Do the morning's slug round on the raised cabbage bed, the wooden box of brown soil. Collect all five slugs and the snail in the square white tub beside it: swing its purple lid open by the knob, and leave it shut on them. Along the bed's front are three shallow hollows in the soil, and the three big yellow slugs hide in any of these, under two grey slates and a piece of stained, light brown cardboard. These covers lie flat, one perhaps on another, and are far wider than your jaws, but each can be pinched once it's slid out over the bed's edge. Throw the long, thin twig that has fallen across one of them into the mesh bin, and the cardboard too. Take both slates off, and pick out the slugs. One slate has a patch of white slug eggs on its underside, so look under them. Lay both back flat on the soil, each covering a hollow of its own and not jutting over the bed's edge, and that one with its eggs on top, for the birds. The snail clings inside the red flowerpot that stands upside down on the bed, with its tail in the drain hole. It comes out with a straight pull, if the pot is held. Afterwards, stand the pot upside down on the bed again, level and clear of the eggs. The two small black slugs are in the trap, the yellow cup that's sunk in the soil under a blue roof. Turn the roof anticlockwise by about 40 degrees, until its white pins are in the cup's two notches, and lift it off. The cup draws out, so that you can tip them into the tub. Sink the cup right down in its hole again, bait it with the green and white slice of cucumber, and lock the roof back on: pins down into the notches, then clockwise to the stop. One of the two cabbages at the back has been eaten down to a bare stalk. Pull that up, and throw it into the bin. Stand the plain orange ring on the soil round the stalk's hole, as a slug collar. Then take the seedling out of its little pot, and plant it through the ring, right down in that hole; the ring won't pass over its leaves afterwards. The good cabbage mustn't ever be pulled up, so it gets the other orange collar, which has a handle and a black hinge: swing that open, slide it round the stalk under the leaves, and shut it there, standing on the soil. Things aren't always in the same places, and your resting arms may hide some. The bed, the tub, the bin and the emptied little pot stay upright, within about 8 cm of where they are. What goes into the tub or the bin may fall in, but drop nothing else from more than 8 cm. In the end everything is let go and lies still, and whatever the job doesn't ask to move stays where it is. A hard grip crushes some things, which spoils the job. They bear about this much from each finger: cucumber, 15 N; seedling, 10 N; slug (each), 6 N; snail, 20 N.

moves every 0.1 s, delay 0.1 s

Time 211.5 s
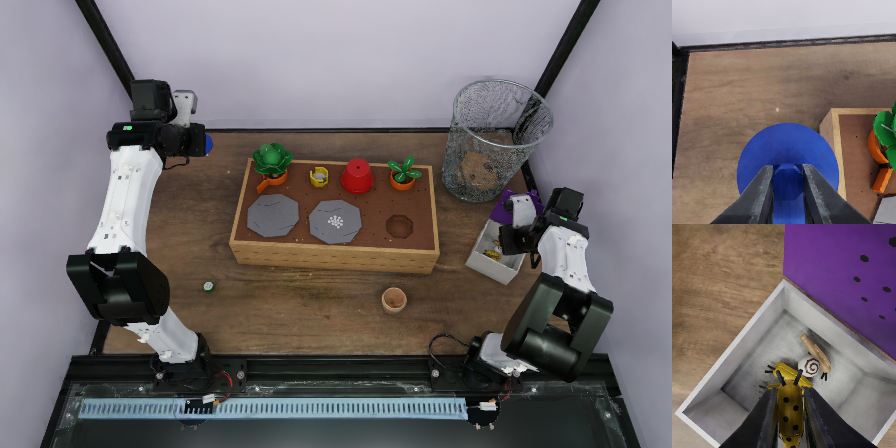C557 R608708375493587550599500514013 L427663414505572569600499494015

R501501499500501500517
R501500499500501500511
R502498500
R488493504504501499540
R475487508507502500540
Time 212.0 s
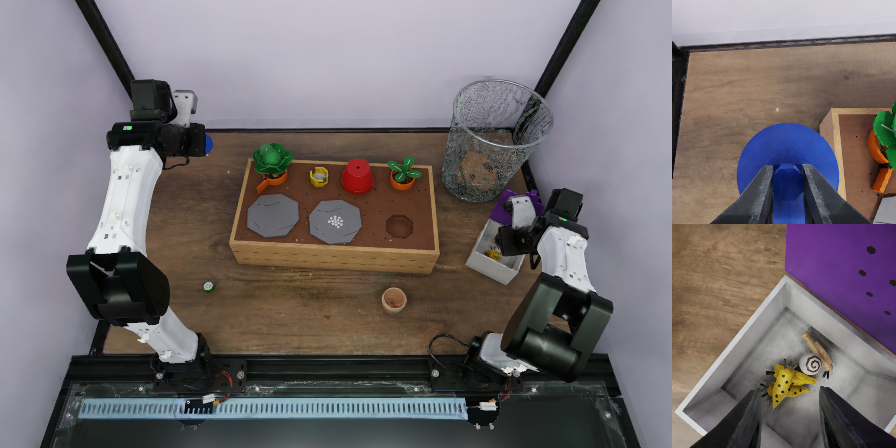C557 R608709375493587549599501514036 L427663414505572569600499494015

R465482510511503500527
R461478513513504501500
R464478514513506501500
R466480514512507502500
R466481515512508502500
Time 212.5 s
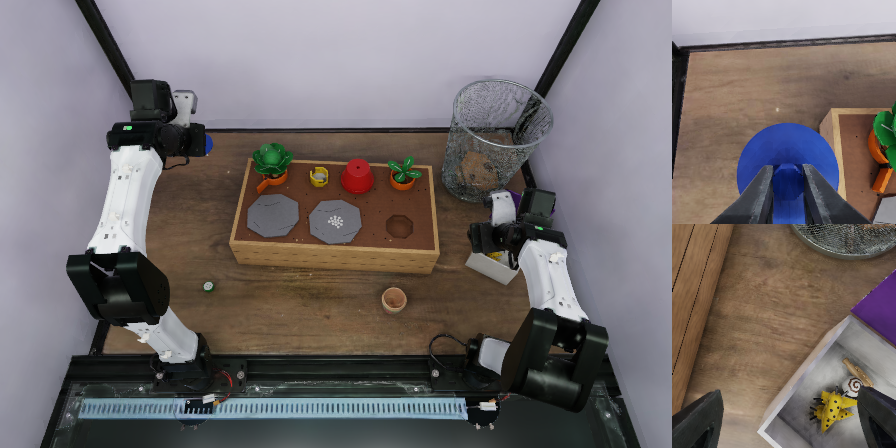C557 R593703377491580559599499516070 L427663414505572569600499494015

R467480515512509502500
R467479515513509502500
R468477516514510502500
R469477516514510502500
R470477516514511502500
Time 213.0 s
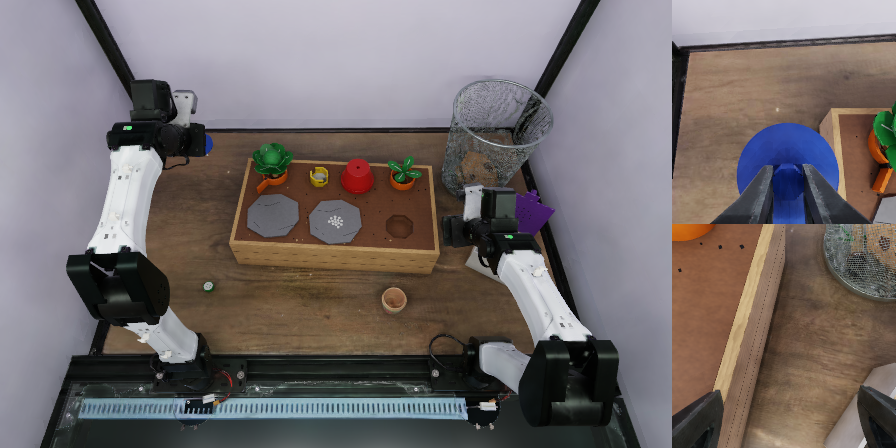C557 R576697381490572569599499516070 L427663414505572569600499494015

R470476517515511502500
R470476517515511502500
R470478518515511502500
R469480519514511502500
R468480520514511502500
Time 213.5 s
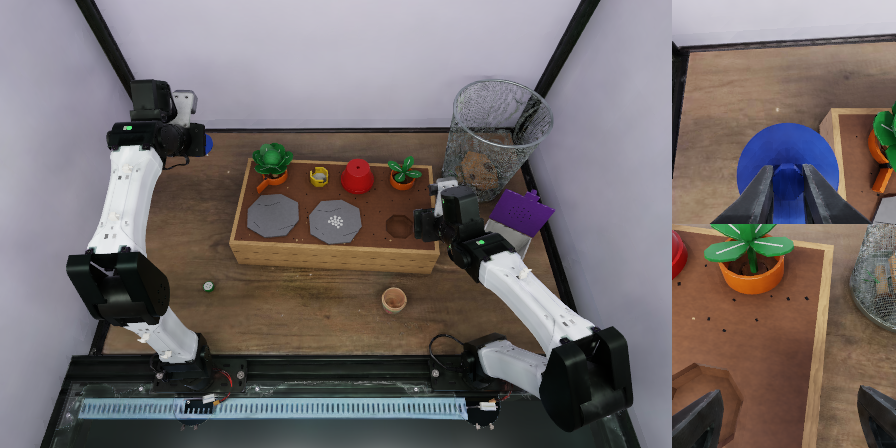C557 R560692384491563578599498513070 L427663414505572569600499494015

R467477521515511503500
R466474522516511504500
R465473523517511505500
R464477523516511505500
R463481522515511505500
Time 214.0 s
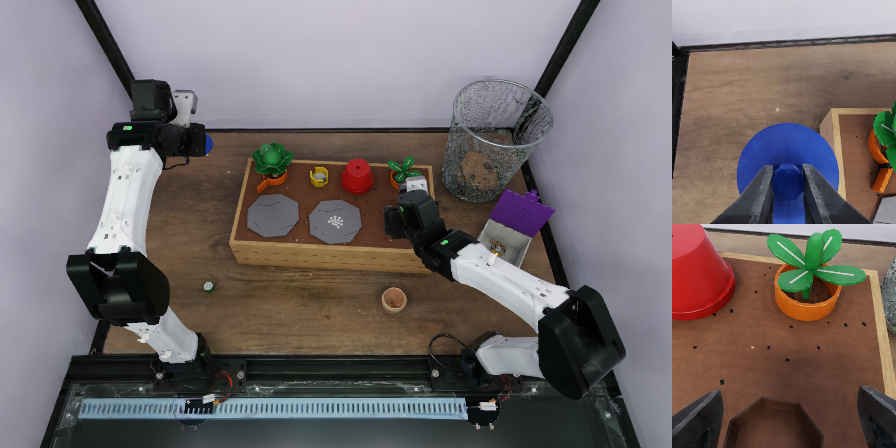C557 R545692388494555583599496510070 L427663414505572569600499494015

R462483522513510505500
R462483521512510505500
R462483520511510505500
R461484519510509505500
R461487517508509505500
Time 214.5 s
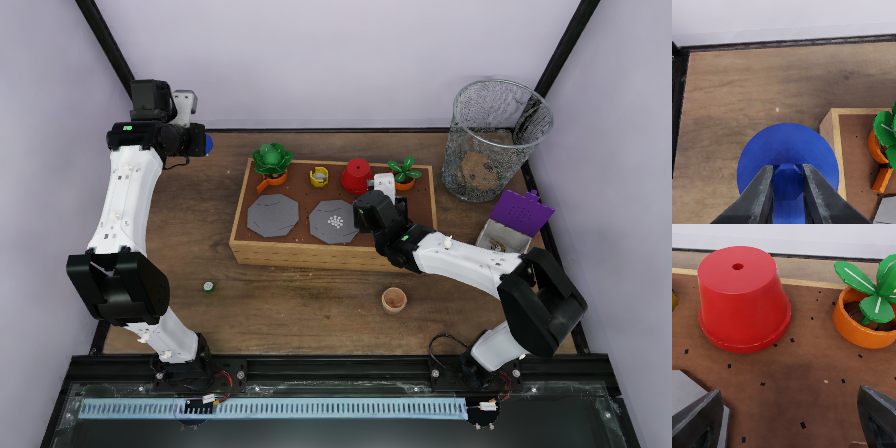C557 R529693394497549587600496506070 L427663414505572569600499494015

R461489516507509505500
R461490515506509504500
R462492514505508503500
R463495512504508502500
R464498511503508501500
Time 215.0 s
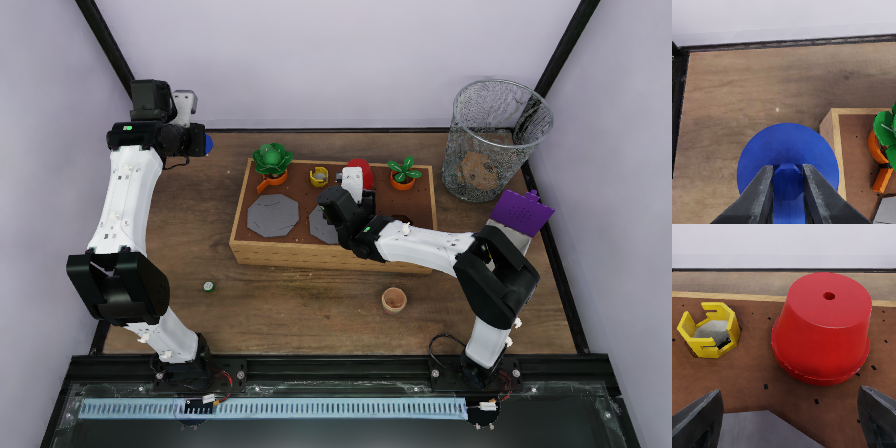C557 R511693400498545589600499502070 L427663414505572569600499494015

R477498507502508501500
R480498506502507500500
R484498505502507500500
R481496507503507500500
R485498504502506500500
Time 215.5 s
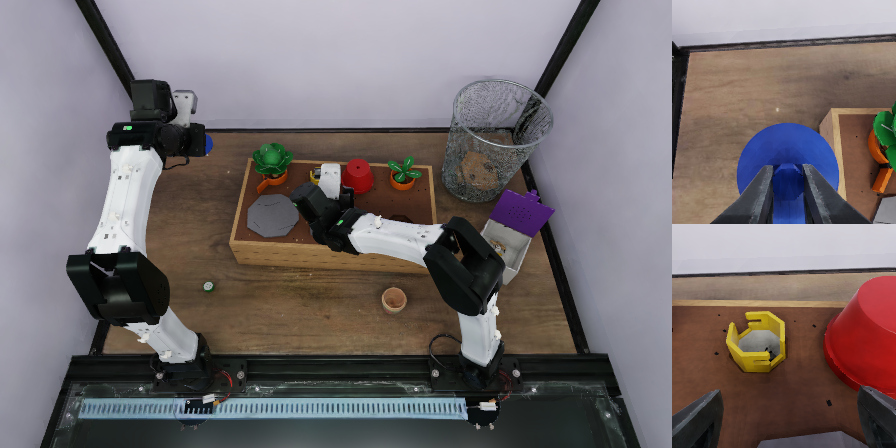C557 R500694403500545590600501499070 L427663414505572569600499494015

R491500505502505499500
R496500507502505499500
R497498510503505499500
R497498511503505499500
R499499511503505499500
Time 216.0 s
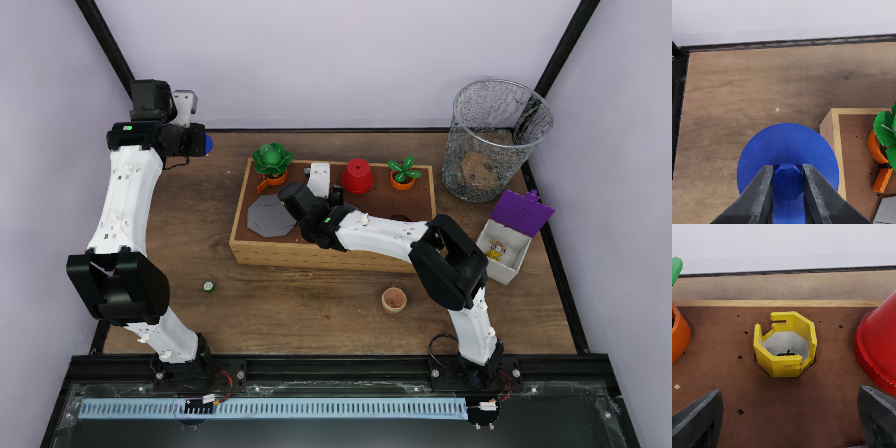C557 R495696405501545589600501499070 L427663414505572569600499494015

R500498511503505499500
R500497511503505499500
R500496510503505499500
R502494509503505499500
R504494507503505499500
